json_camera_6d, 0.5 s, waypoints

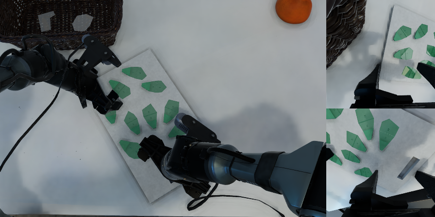R 15 129 826, -12 22 97, 80 60 -4, 100. L -140 -40 894, 39 20 90, 69 58 -43, 100. Camera 851, -3 -32 -95
{"right": {"position": [0.015, 0.129, 0.826], "rotation": [0.586, -0.771, 0.248, 0.802, 0.596, -0.041], "gripper": 0.100}, "left": {"position": [-0.140, -0.040, 0.894], "rotation": [0.609, -0.788, -0.088, 0.691, 0.582, -0.428], "gripper": 0.100}}

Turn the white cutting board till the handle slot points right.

{"right": {"position": [0.011, 0.106, 0.821], "rotation": [0.523, -0.811, 0.262, 0.831, 0.554, 0.055], "gripper": 0.100}, "left": {"position": [-0.133, -0.010, 0.877], "rotation": [0.577, -0.817, -0.010, 0.721, 0.515, -0.463], "gripper": 0.100}}
